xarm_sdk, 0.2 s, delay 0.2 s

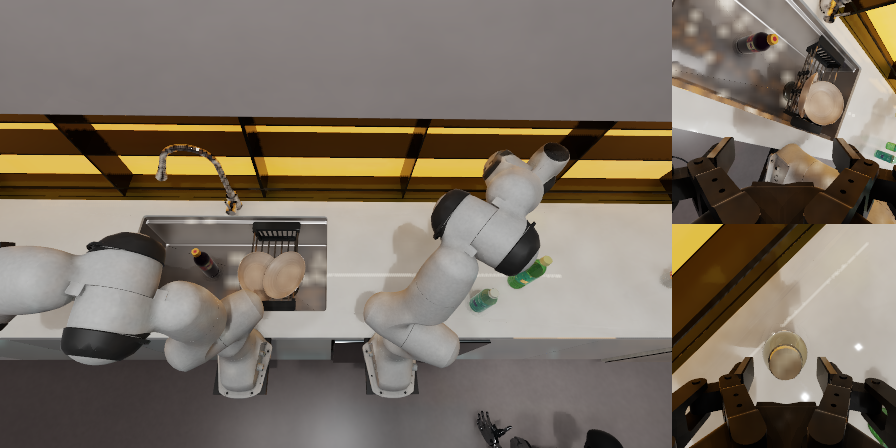R 482 -713 193, 14 -14 -98, -69 -72 0, 57. L 119 637 346, 27 -56 -79, 35 -70 62, 85. Camera -176 -41 1195, 49 -2 -87, 0 -100 2
right.set_servo_cartesian([482.0, -712.7, 193.4, 179.8, -11.4, -43.8])
right.set_gripper_position(571)
left.set_servo_cartesian([118.8, 637.3, 345.7, 141.7, 0.2, 26.0])
left.set_gripper_position(850)

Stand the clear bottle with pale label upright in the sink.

right.set_servo_cartesian([484.9, -715.8, 181.7, 179.8, -11.6, -43.8])
right.set_gripper_position(77)
left.set_servo_cartesian([118.8, 637.2, 345.5, 141.8, 0.2, 25.9])
